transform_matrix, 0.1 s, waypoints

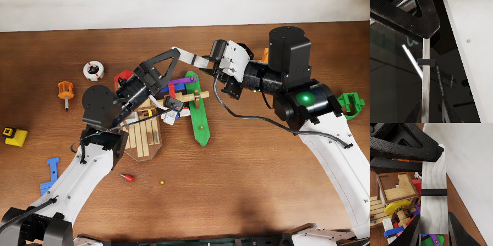R 379 -32 349, 49 77 -40, 86 -35 37, 22. L 393 38 363, 63 -76 19, 46 16 -87, 17. Camera 19 32 914, 37 -2 -93, -4 -100 0
right matrix: -0.142 0.861 0.489 0.379 0.524 -0.354 0.775 -0.032 0.840 0.366 -0.401 0.349; gripper: 0.022
left matrix: -0.631 0.458 0.627 0.393 -0.634 0.162 -0.756 0.038 -0.448 -0.874 0.188 0.363; gripper: 0.017

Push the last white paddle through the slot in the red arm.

right matrix: -0.140 0.862 0.487 0.379 0.523 -0.353 0.776 -0.034 0.841 0.364 -0.401 0.349; gripper: 0.000
left matrix: -0.639 0.447 0.625 0.379 -0.630 0.162 -0.760 0.053 -0.442 -0.879 0.178 0.363; gripper: 0.018
